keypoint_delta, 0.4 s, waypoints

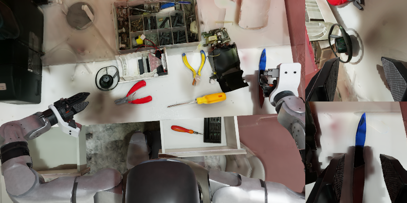R 318 634 142, 8 71 70, 99 -10 -1, 41. L -247 661 76, 66 55 51, -37 83 -42, 50. Camera 703, -5 99 11, 100 5 0

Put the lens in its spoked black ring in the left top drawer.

R500500500504500500495501500 L512493516501488515498492503
